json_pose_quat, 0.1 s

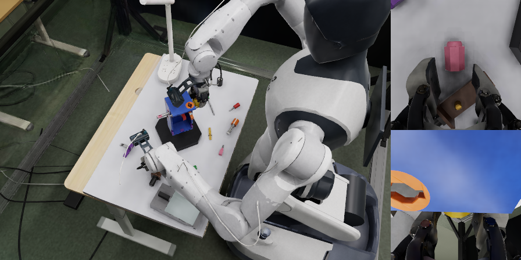R 369 10 231, 1 1 -100, 70 -71 0, 40. L 499 209 26, 40 -30 -87, -60 -80 0, 42. Camera 110 743 1244, 19 -51 -84, -94 -35 0
{"right": {"position": [0.369, 0.010, 0.231], "rotation": [0.002, -0.925, -0.379, -0.005], "gripper": 0.040}, "left": {"position": [0.499, 0.209, 0.026], "rotation": [0.081, 0.916, -0.308, 0.245], "gripper": 0.042}}

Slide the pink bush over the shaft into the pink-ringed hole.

{"right": {"rotation": [0.002, -0.925, -0.379, -0.006], "gripper": 0.036}, "left": {"position": [0.503, 0.207, 0.020], "rotation": [0.081, 0.916, -0.307, 0.245], "gripper": 0.041}}
